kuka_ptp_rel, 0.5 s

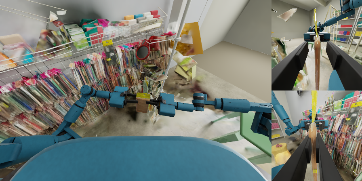R joints 155 -49 -10 102 -146 -23 28, 387 -77 776, 19 98 0, 98 -19 0, 7. L joints -108 -90 121 -98 -91 68 66, 401 -2 787, -18 -98 2, -98 18 0, 37. Torso joints 37. Base. Camera 63 2 1268, 65 0 -76, -1 -100 0

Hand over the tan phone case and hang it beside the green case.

R: PTP_REL {A1 -0.21, A2 1.54, A3 -0.01, A4 0.69, A5 -0.28, A6 -0.56, A7 -0.27}
R: GRIP(0.0)
L: GRIP(36.3)
